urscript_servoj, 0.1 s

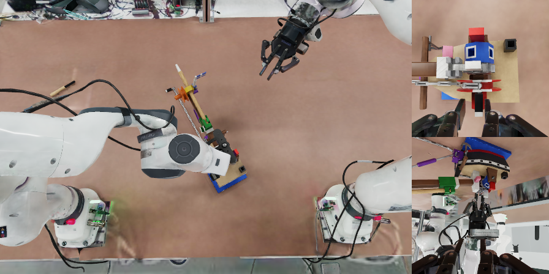R joints 0 13 19 -104 48 76 49, 371 -178 374, -73 56 -40, -60 -80 -2, 22. L joints -83 2 5 -140 11 154 -24, 125 2 174, 15 -20 -97, -89 -45 -4, 26. Camera -85 18 1042, 34 0 -94, -1 -100 -1
servoj([-0.0076, 0.2344, 0.3302, -1.8169, 0.8460, 1.3275, 0.8613]) # right
rq_move(189) # right
servoj([-1.4502, 0.0294, 0.0900, -2.4383, 0.1905, 2.6889, -0.4131]) # left
rq_move(176) # left

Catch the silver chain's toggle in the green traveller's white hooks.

rq_move(191) # right
servoj([-1.4563, 0.0257, 0.0873, -2.4317, 0.1892, 2.6821, -0.4178]) # left
rq_move(177) # left
